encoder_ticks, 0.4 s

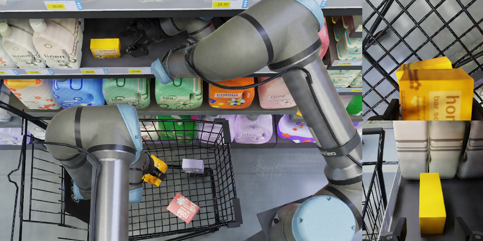R joints -73 -149 -90 7 132 -40, 720 -34 -190, 25 79 -56, 95 -31 0, 61. L joints -106 -181 -98 12 78 -144, 404 1 -639, -1 -18 -98, 79 60 -12, 80. Camera 0 -11 920, 34 -10 -93, -31 -95 -2
1223,356,1025,2124,3553,1592,61,843,-16,936,2186,2940,409,80

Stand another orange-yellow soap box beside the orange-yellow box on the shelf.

1212,396,894,2251,3596,1643,62,844,-8,927,2191,2939,410,26
